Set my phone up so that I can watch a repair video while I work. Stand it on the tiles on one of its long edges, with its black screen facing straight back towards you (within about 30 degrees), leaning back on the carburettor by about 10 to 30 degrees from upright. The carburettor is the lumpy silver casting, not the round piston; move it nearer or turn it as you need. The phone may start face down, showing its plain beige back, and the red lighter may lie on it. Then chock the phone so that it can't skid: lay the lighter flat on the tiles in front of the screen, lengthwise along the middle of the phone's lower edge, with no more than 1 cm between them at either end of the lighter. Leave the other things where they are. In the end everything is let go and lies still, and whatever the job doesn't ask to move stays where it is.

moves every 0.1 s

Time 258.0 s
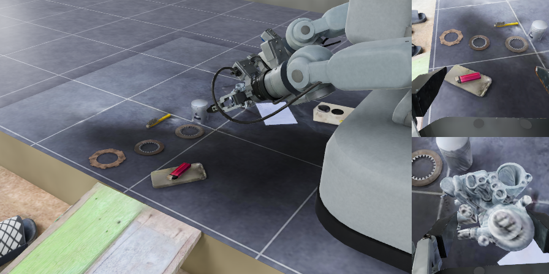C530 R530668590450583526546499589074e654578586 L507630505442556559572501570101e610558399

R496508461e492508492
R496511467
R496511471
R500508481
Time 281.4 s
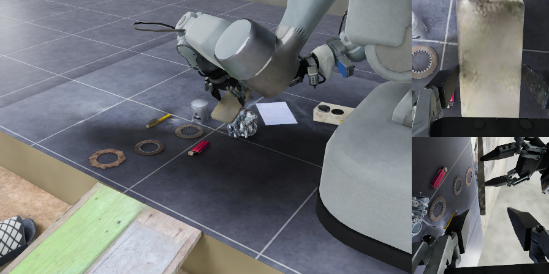C530 R540635556406527477480406472048e651546617 L518647543531582547586496449073e522570422

L506493506501498499490
L504494506
L502496503
L501497502
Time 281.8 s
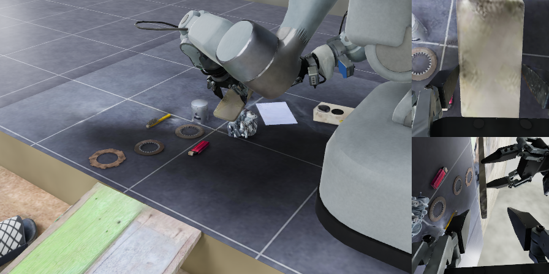C530 R540635556406527477480406471048e652546617 L519646544531582548587496451073e522571422

L500497502
L500497502
L500497502
L500497502
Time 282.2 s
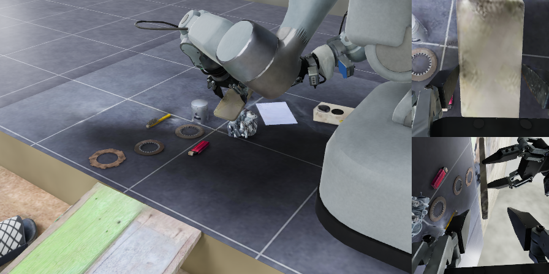C530 R540635556406527477480406471048e652546617 L520645544531582548587496451073e522571422

L500498501
hold
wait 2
R494500497
R489500495
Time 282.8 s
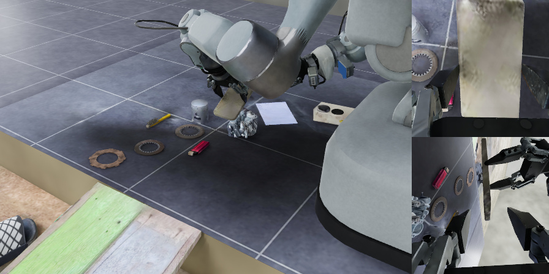C530 R539636555407528477479406471048e652547617 L520645544531582548587496451073e522571422

R481499491
R477500493
R481499495e497511494
R485500497e501510493
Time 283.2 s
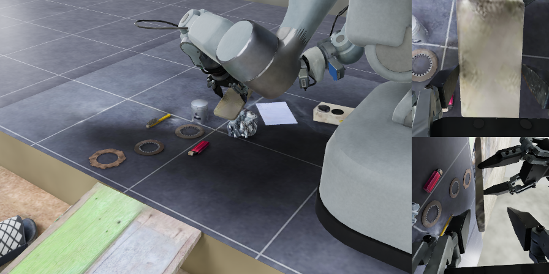C530 R532636552407527477480406471048e648551615 L520645544531582548587496451073e522571422

R488503497
R488502496
R491502498
R492501499
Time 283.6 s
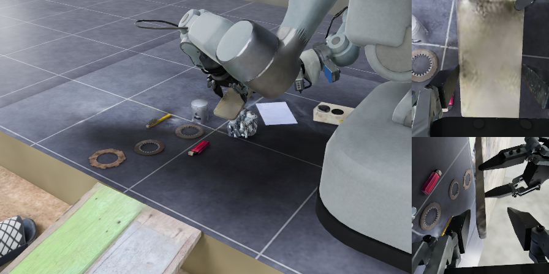C530 R529637551407527477480406471048e647553614 L520645544531582548587496451073e522571422

R494500500e504505496
R493500499e505506495
R493502498
R492501497
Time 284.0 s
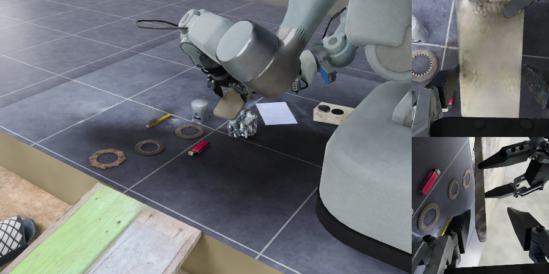C530 R526638551406527477480406471048e648555612 L520645544531582548587496451073e522571422

R495500498
R498500500500500500460
R498499500500500500460
R498499500500500500465
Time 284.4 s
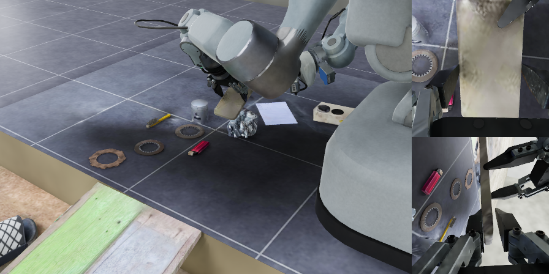C530 R526639551407529478478407471013e647556612 L520645544532581549587496451073e522570422

R497496498500500501484
R497494497500500501491 L499502499
R497495497499500501491 L499502499
R497495497499499501491e503502498 L500502499
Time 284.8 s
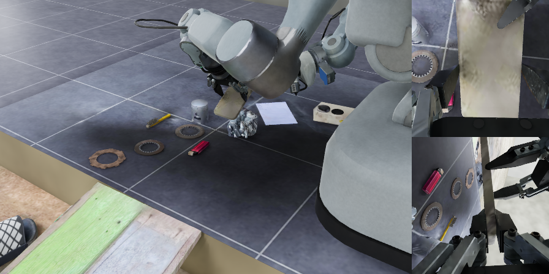C530 R526639551407529478478407471010e647556612 L520644544532581549587496450073e522570422

R498495497 L500502499
R498496498 L500502499
R499496498 L500502499
R499496498 L500502499
R499496498 L500502499
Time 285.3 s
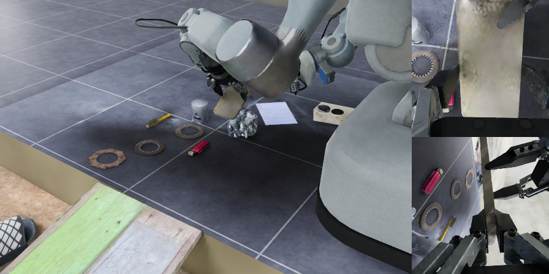C530 R526639551407529478478407471010e648556612 L519644545532581549587496450073e522570422

R499497498 L501503499
R499497498 L501503499
R499498498 L501503499
R499498498 L501503498500500500523
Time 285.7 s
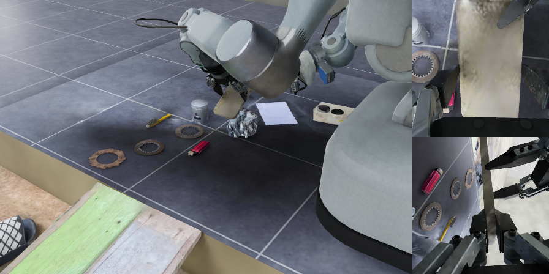C530 R525638551407528477479407471010e648556612 L519644545531581549587496450074e522570422

R499498498 L501503498500500499523
L501503498499500499520
R505513509502502497491 L500501500500500500506
R505511509502502497491
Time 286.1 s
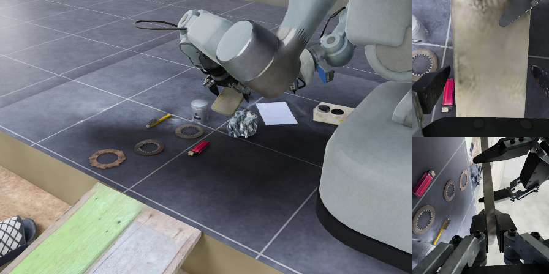C530 R524636550406526477481406471010e648556612 L519645544532581549587496451094e522570422

R503507504
R502504502
R501502501
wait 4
L499494498
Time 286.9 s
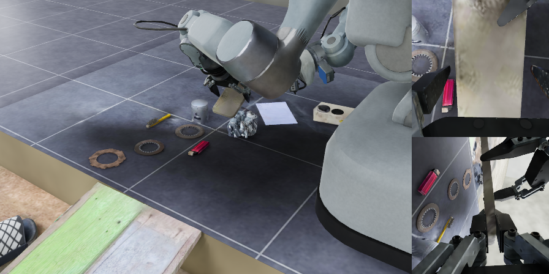C530 R525638550407528477479407471010e648556612 L520645544532581549587496450094e522570421

L497488496
R500500500 L491480487
R501501500 L486475481
L487481485
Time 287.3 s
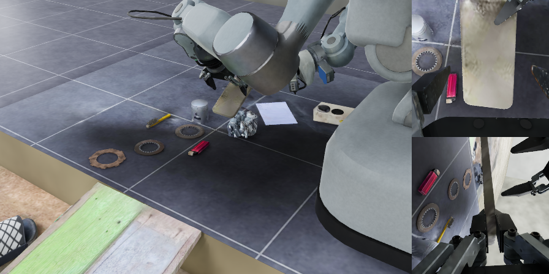C530 R525638550407528477479407471010e648556612 L516637539532581549587496450094e520566417

R503503502496501497491e508501497 L487486483
R504505503493503494491e510499498 L485486477
R502503504496502496491 L485491482
R503503502493502494491 L493495491
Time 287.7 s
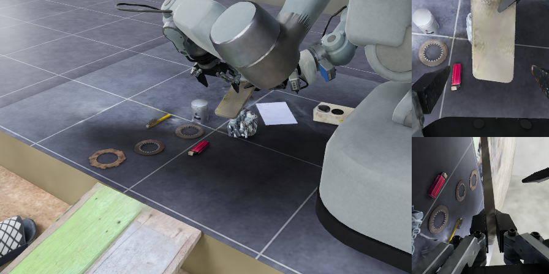C530 R527640551408533478471407479010e651556611 L511632533531581549587496451094e519561412

R506507504489504489491 L498497494
R507506506488505488491 L497498495
R506505505488505489491 L499499497
R505505505488505489491
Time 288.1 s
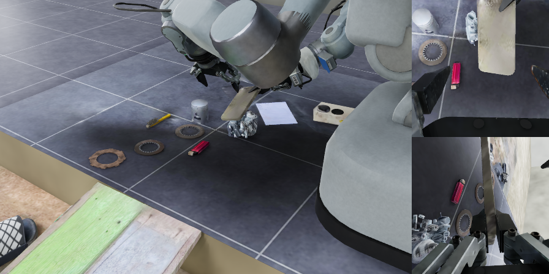C530 R531645553414546478453412499010e653553613 L511632532532581549587496451094e519561411

R506506506488504488491
R505506506488504488491
R505506507488505489491e506496500
R505505506488505489491e506497499
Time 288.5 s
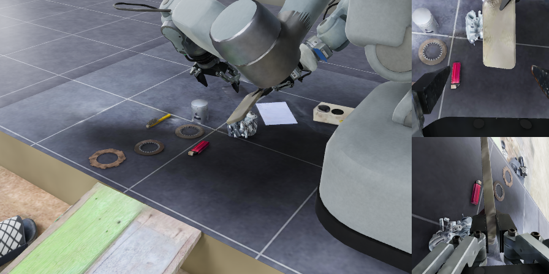C530 R534649556422557474438424518010e654551614 L510632532532581549587496451094e519561411

R507507506488505488491
R507507506488505488491
R506507507488505489491
R505508509488505489491
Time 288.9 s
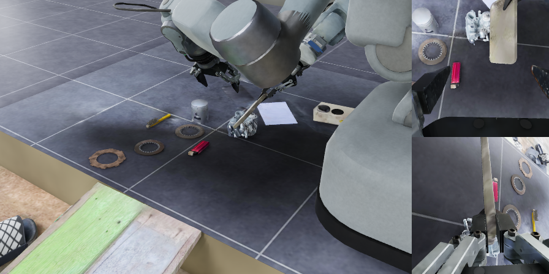C530 R538653557432565468427442536010e655549614 L510632531532581549587496451094e519560411

R506509509488505488491
R505508510489505488491
R505508510489504489491
R505508509488504489491
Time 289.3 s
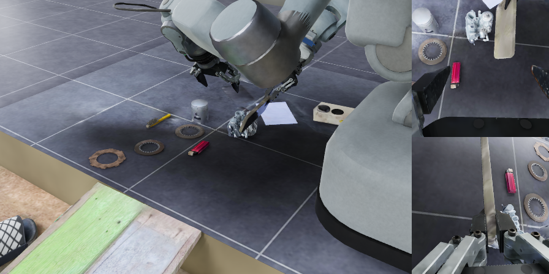C530 R542657559442571460421464550010e654549615 L510632531532581549587496451094e519560411

R505509509488505488491
R504508509489505488491
R504508509489505488491
R505509509488505488491e495509496
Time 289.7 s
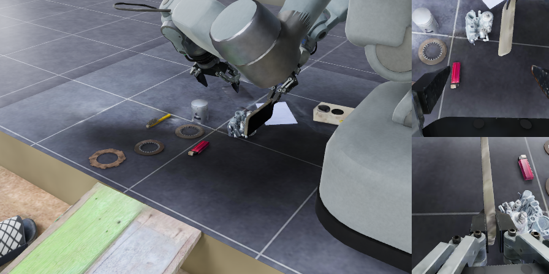C530 R546661561453573450421489560010e651550615 L510632531532581549587496451094e519560411

R505510510488505488491e494510495
R507511510488506488491
R508511510488506488491
R506511511489505488491
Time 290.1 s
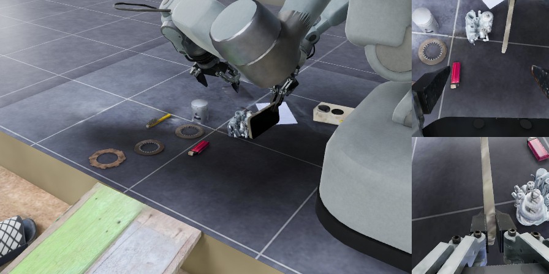C530 R549664563461570441425513565010e649554613 L510632531532581549587496451094e519560411

R504512511489505488491
R500513510493504492491
R498513510497503496491
R497509508497502497491
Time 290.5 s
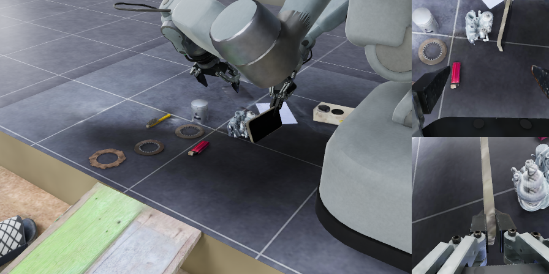C530 R551670566466568435431529567010e643558612 L510632531532581549587496451094e519560411

R497507506497501498491
R496504505
R497504504
R496504503
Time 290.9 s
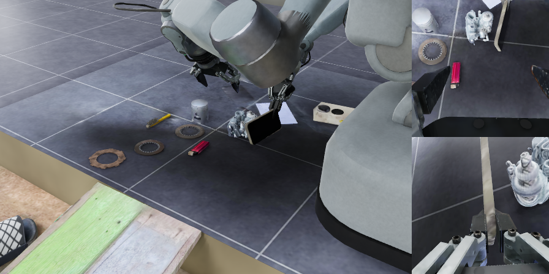C530 R550673567467568434433532567010e640560610 L510632531532581549587496451094e519560411

R495505503
R496504503 Le496496500
R498502502 Le496496500
hold
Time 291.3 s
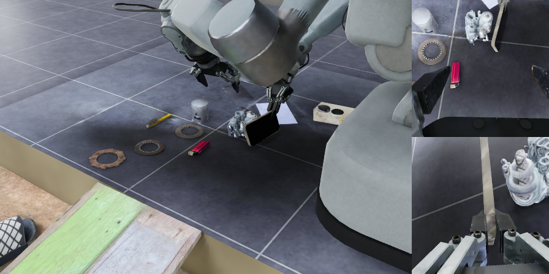C530 R549674568467568434433532567010e639561610 L511632531532581549587496451094e519560410

hold
R499498500
hold
hold
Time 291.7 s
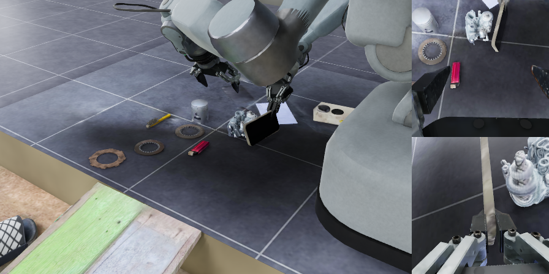C530 R549674568467567434433532567010e639561610 L511632531532581549587496450094e518560410

hold
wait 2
R498502501
R496504503
R495505504
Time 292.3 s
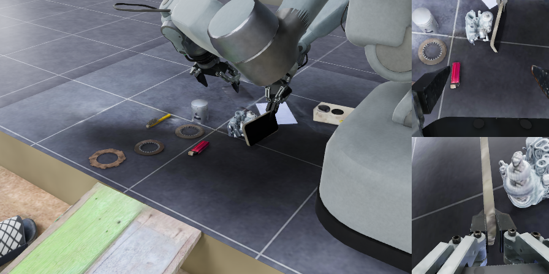C530 R548675569467567434432532566010e637562609 L511632531532581549587496451094e518559410

R495505504
R496505503
R497505503
R498505502
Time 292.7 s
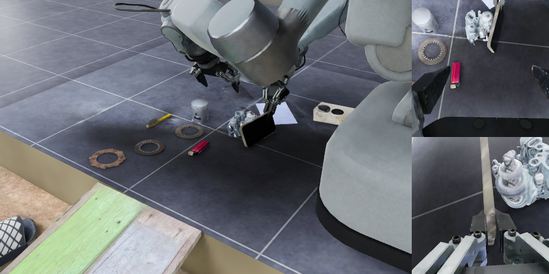C530 R546676570467567434432532566010e635563609 L511632531532581549587496451094e518559410

R499505501
R500504500
R500504500
R501505500
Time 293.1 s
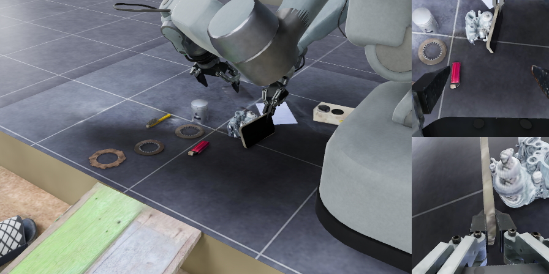C530 R546677570466567434432532566010e634563608 L511632531532581549587496451094e518559410

R501506500
R500500500
R500500500500500500491
hold
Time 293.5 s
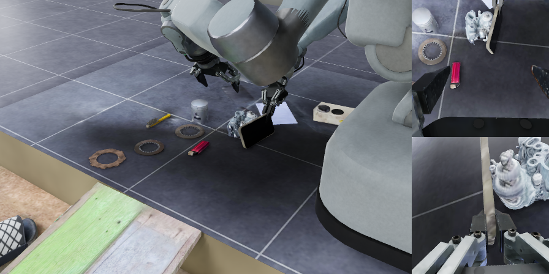C530 R546677570466567434432532566010e634564608 L511632531532581549587496451094e518559410

hold
hold
R501501499500500500515
R501501499500500500515
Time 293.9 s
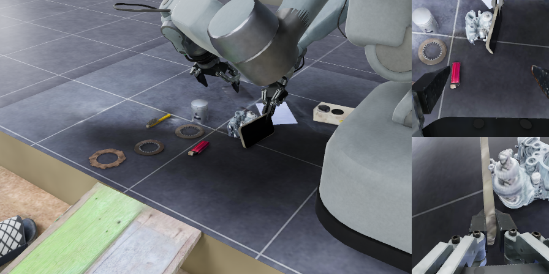C530 R546678570466567434432531566015e634564608 L511632531532581549587496451094e518559410

R500501500500500500513
hold
hold
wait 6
R503496504 L499503501499497500500
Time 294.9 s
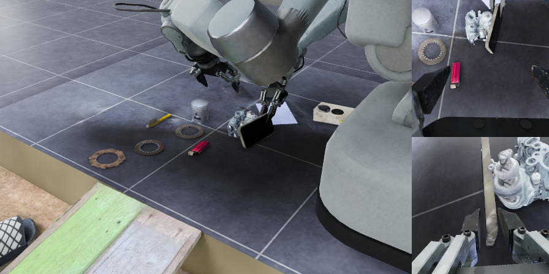C530 R546678570466567433432531566024e634563608 L510632531531581549587496451094e519560410

R505492508 L498506502499495500500
R507481515 L498510504498491499500
R506472518 L496513506497486499500
R501478514 L499509505499491499500
